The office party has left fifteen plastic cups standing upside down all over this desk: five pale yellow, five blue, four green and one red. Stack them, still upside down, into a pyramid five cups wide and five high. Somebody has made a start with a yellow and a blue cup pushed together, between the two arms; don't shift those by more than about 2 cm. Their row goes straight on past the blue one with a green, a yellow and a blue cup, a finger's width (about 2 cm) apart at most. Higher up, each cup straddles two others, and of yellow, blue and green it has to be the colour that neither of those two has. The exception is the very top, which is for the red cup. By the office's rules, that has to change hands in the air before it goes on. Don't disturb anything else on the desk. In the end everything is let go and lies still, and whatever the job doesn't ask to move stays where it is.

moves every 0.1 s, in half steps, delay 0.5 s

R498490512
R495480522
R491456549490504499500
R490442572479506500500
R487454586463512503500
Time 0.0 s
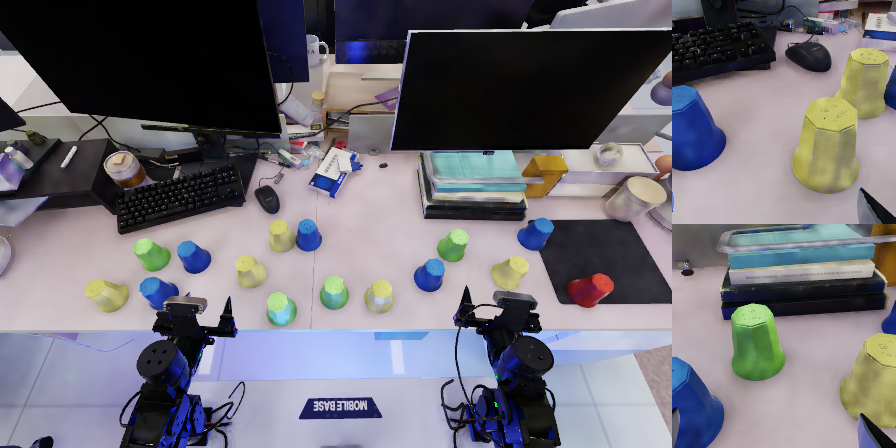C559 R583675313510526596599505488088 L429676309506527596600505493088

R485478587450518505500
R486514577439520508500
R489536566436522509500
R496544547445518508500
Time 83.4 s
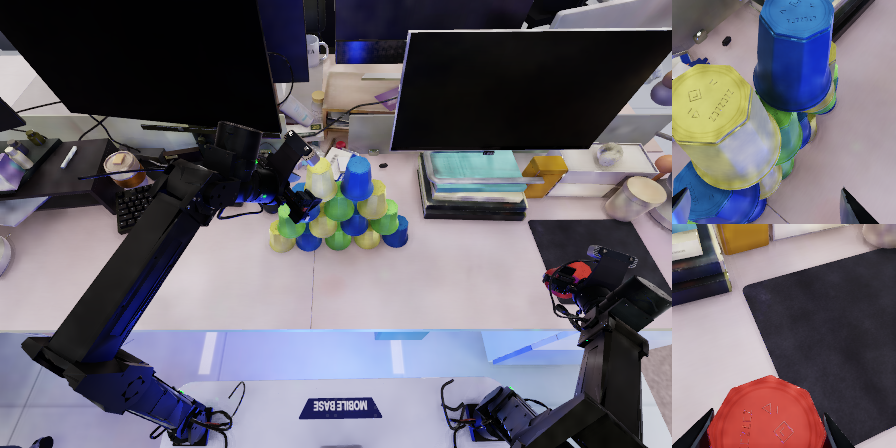C559 R630670322529558576594499465052 L486630346563564544558499419071

R377478496499438502490 L525536441511540472500
R378476495499438502490 L523532447510538474500
R378476493499440502490 L522528452508534475500
R378476493499440502490 L523522461507528479500
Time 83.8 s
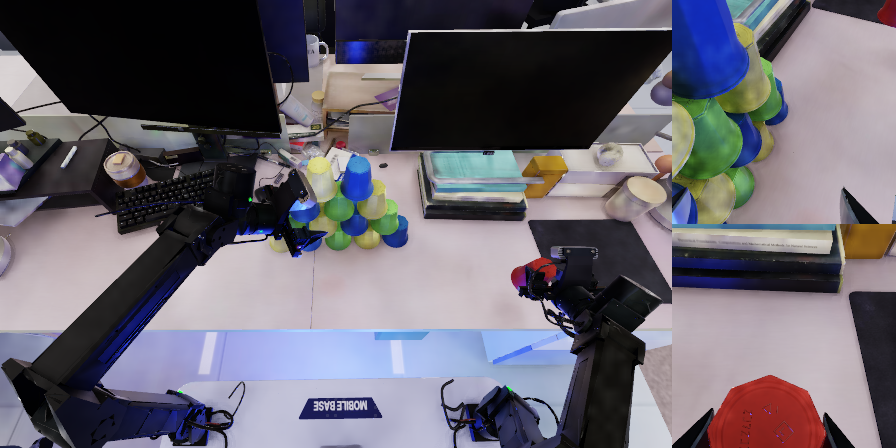C559 R605665322496558581600498507052 L492642334583548528533498406071

R381478491499440504490 L523520467503522484500
R383476492499440504490 L521508479504514489500
R383474490499440504490 L519502487502510492500
R384474488499440504490 L513500494499506496500
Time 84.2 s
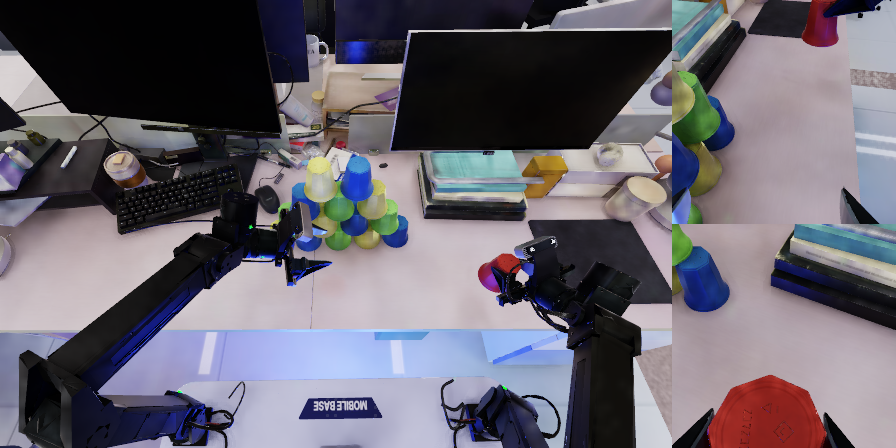C559 R586661321470559575592498539052 L495650325593535512513498401071

R384476488499440504490 L506500496
R384476488499440504490 L501500496
R387474487499442504490 L501498496
R389474486497444503490 L501498496
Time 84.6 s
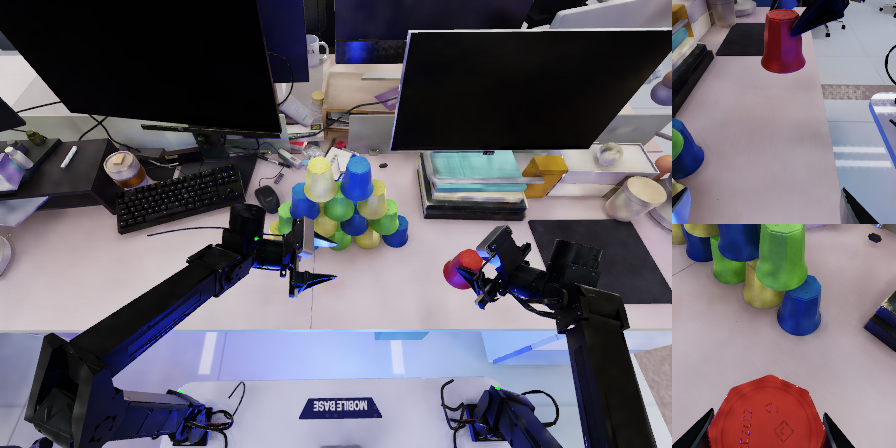C559 R565657321444559558571497571052 L499653321596526502502501400071

R392476484497446503490 L501498496
R408482485497456503490 L501498496
R423484484496464505490 L501498496
R447488487496476505490
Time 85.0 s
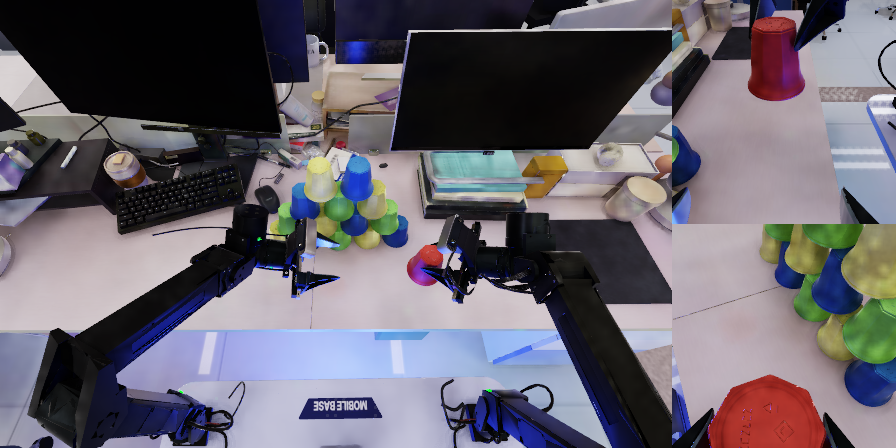C559 R541651320425560530535497594052 L500654320597526500500501400071

R463492486496486505490
R481494488497494503490
R490494491497496503490
R497494495
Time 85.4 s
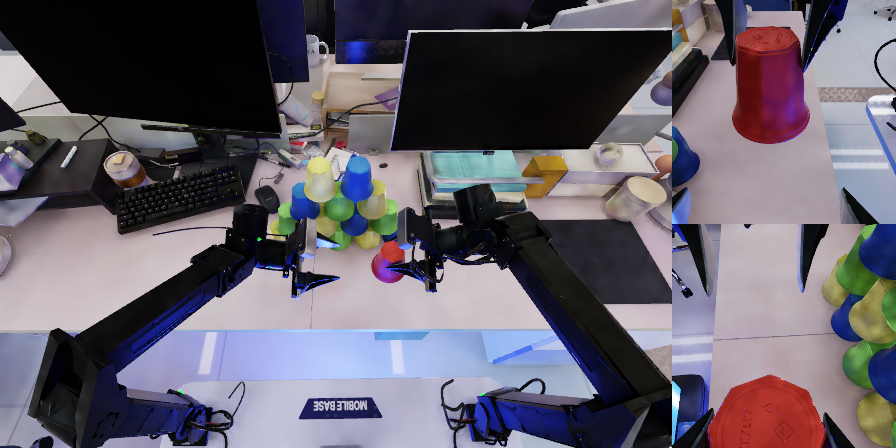C559 R525649320421560509510497600052 L501654320597525500500500400071

R497496495
R498498493
R499498491
R499498491
